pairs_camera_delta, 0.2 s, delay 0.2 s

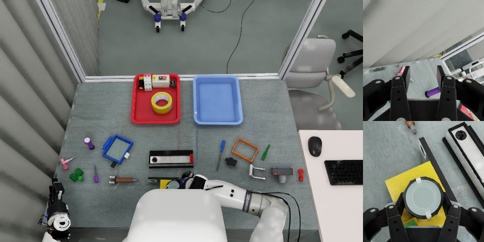R -30 290 1219, -46 23 86, 44 -78 45, 63. L -524 259 1147, -42 -64 65, 46 -76 -45, 43. Camera 1292, 0 -49 -87

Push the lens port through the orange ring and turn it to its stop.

R: position x=+2 y=+6 z=+2 rotation rx=-0.5 ry=+8.3 rz=+13.5 grip=-41 | L: position x=+0 y=+0 z=+0 rotation rx=-0.1 ry=+0.0 rz=-0.1 grip=-1
